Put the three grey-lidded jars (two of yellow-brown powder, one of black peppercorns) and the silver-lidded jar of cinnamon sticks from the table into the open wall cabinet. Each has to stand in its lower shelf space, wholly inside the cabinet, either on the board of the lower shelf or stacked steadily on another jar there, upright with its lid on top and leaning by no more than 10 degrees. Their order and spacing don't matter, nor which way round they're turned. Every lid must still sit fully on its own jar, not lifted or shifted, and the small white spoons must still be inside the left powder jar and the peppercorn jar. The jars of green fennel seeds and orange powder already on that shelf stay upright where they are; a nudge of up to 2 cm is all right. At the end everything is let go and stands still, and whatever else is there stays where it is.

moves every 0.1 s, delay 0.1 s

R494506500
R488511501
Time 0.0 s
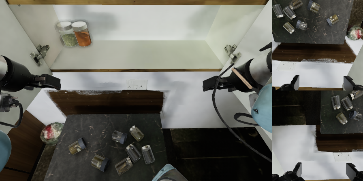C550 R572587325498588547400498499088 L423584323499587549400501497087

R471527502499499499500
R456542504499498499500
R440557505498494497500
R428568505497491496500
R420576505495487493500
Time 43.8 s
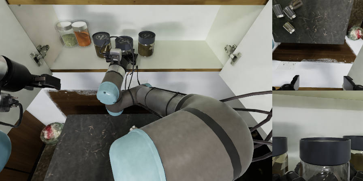C550 R486588396515502599599500485085 L423584323499587549400501497087

R500498499
R500498499
R500498499
R500498499
hold
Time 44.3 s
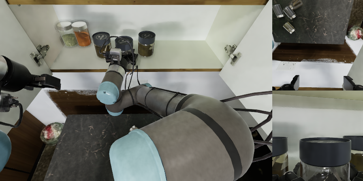C550 R486588396515502599599500485088 L423584323499587549400501497087

hold
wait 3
R499500495
R499499491
R497498478
R495496467
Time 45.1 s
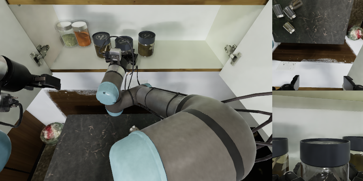C550 R486588394515502599599500485088 L423584323499587549400501497087

R491494443
R488491423
R487497405496500501500
R487503393492500501500
R493528396481500503500
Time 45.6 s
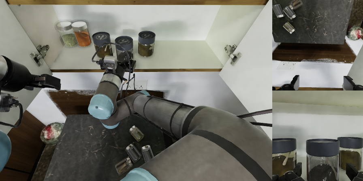C550 R483586374515504599599500485088 L423584323499587549400501497087

R499550401471500504500
R507577419459500504500
R513596435450499504500
R519611453444497501500
R523620466440495499500
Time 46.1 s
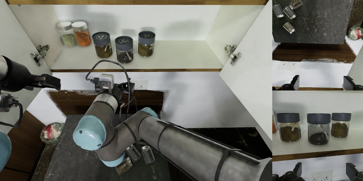C550 R483605349512540591599498487088 L423584323499587549400501497087

R526625476438491496500
R527626483436486495500
R527625488436482495500
R525622492437478497500
R524621496442476499500
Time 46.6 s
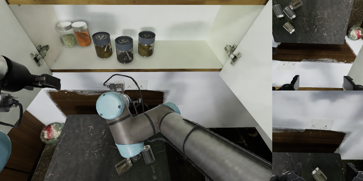C550 R490643344508587548599488505088 L423584323499587549400501497087

R523620499447474501500
R522619503459473502500
R521620506469473502500
R520620510480472502500
R519621512488472501500
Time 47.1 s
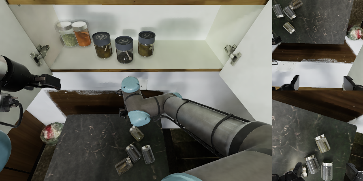C550 R497679345501600505593497536088 L423584323499587549400501497087

R517621515494472501500
R517623516497473500500
R515623517499476500500
R514623518499479500500
R512618515500484500500
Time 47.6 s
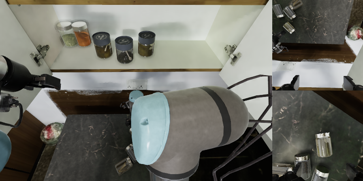C550 R501716350500600500580500561088 L423584323499587549400501497087

R510613514500488500500
R507593509500492500500
R505574506500495500500
R503549503
R502530501
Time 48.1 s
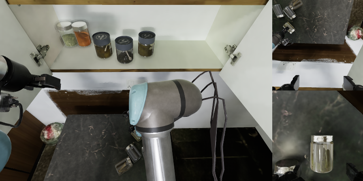C550 R504744353500600500573500569088 L423584323499587549400501497087

R502516500
R501508500
R501504500
R501503501
R501502501
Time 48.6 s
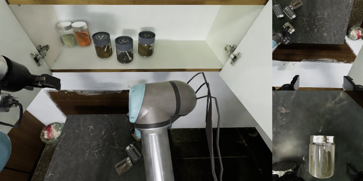C550 R504748353500600500572500569088 L423584323499587549400501497087

hold
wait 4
R500508499
R500517499500501500500
R501533499500502500500
R501546499499503500500
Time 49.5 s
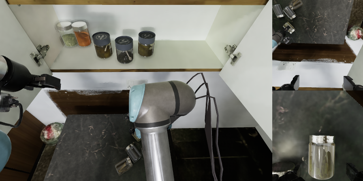C550 R504751353500600500573500569088 L423584323499587549400501497087

R501552499
R501553500
R500547500
R500541500
R500535499
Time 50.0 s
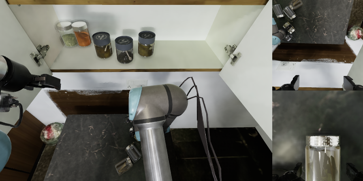C550 R504765353500600499574500567088 L423584323499587549400501497087

R500530499
R500522499
R500514500
R499508500500500500472
R499504500500500500472
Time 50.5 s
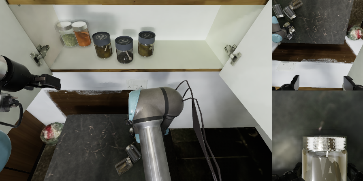C550 R504773353500600499574500567088 L423584323499587549400501497087

R499502500500500500472
hold
R500494499500500500481
R500488499500500500480
R500470499500500500480
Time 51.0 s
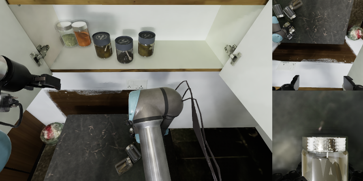C550 R504772353500600499574500567080 L423584323499587549400501497087

R500454500
R500434500
R500420499
R500426499
R500436499
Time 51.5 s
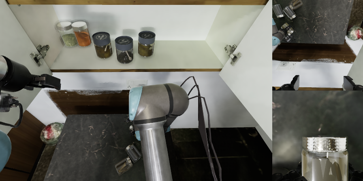C550 R504756353500600499574500567080 L423584323499587549400501497087

R500456499
R500473499
R500485499
R500492499
R500495499
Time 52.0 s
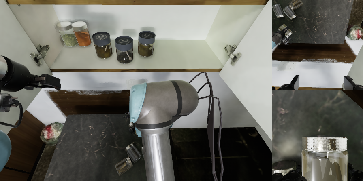C550 R504746353500600499574500567080 L423584323499587549400501497087

R500497499
R500498500
hold
hold
hold
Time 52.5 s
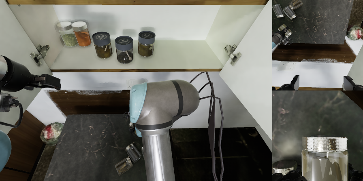C550 R504745353500600499574500567080 L423584323499587549400501497087

hold
R500493500
R500484500
R506462498500501500490
R511441495500502500490
R523421491500506500490
R532408488500509500490
R541400485500513500490
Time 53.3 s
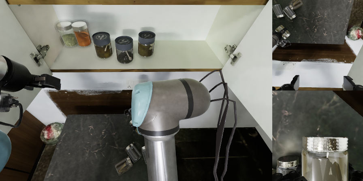C550 R508729352500600499576500565080 L423584323499587549400501497087

R546396483500517500490
R548394482500521500490
R547392481500523500490
R543391482500525500490
R540389483500525500490
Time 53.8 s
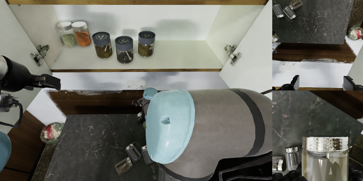C550 R522697348500600499587500549080 L423584323499587549400501497087

R535387485504526500490
R531385487508526500490
R526383491519526500490
R523382494529526499490
R519381496540526500490
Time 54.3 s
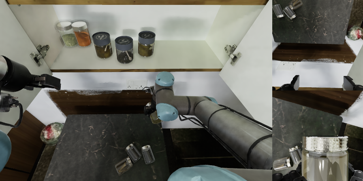C550 R531662344501600509597497523080 L423584323499587549400501497087

R515380497548525500490
R511379499555523501490
R507377500558522503490
R504377503560517503490
R502376504561514503490
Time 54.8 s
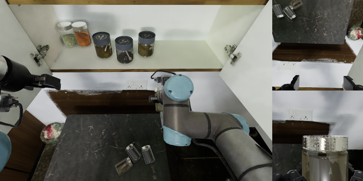C550 R535626345509581558600493495080 L423584323499587549400501497087

R503376512561509501490
R504377518561505499490
R506386536558503496490
R509396552555501495490
R512424573545501495490
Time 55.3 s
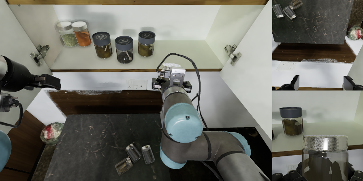C550 R536590352514532594599499485080 L423584323499587549400501497087

R514448589536500495490
R517476601524500496490
R518496608515500497490
R516512599508500498490
R515521589504500499490
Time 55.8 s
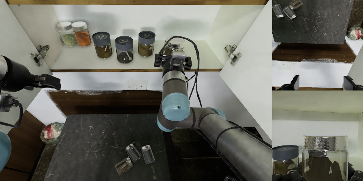C550 R541578380515502599599499485080 L423584323499587549400501497087

R511525565
R508525544
R505523526
R503520514
R501514508
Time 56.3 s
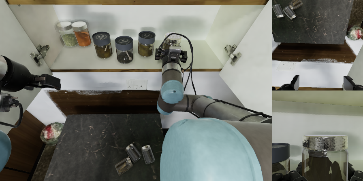C550 R543585396515500599599499485080 L423584323499587549400501497087

R501509504
R500505502
R500503502
hold
hold
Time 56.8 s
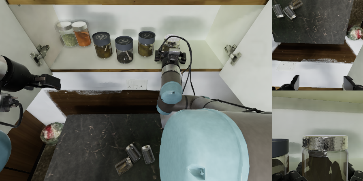C550 R543587397515500599599499485080 L423584323499587549400501497087

hold
hold
hold
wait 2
R500497499500500500514
R500495499500500500508
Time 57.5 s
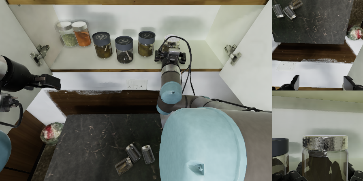C550 R543587397515500599599499485080 L423584323499587549400501497087

R500495499500500500508
R500495499500500500508
R499496494500500500508
R498496489
R496496475
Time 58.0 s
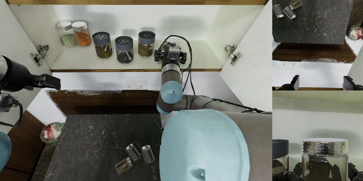C550 R543586397515500599599499485088 L423584323499587549400501497087

R494496463
R491493441
R488491423
R485489409
R484489400
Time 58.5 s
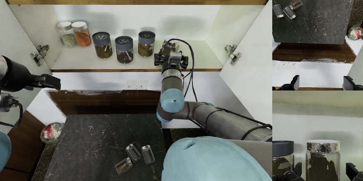C550 R541583381515500599599499485088 L423584323499587549400501497087

R484490397
R484490397
R487492413
R489494429
R493497452
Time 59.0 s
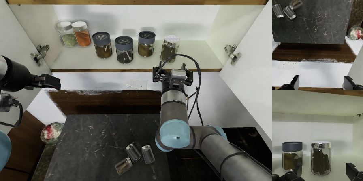C550 R536580352515500599599499485088 L423584323499587549400501497087

R496499471
R498501484
R499501492
R499502496
R499502498
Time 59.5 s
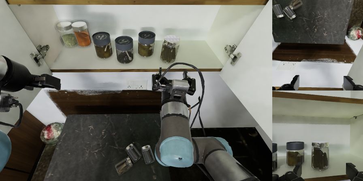C550 R535579345515500599599499485088 L423584323499587549400501497087

R499502499
hold
hold
hold
hold
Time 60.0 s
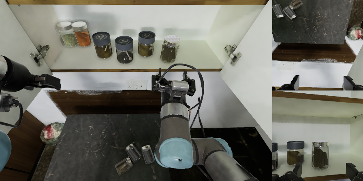C550 R535580345515500599599499485088 L423584323499587549400501497087

hold
hold
hold
hold
hold
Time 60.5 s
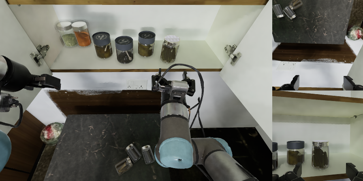C550 R535580345515500599599499485088 L423584323499587549400501497087

hold
hold
hold
hold
hold
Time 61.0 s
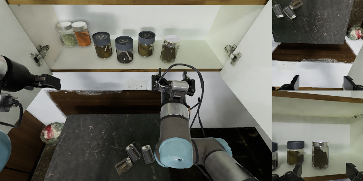C550 R535580345515500599599499485088 L423584323499587549400501497087

done
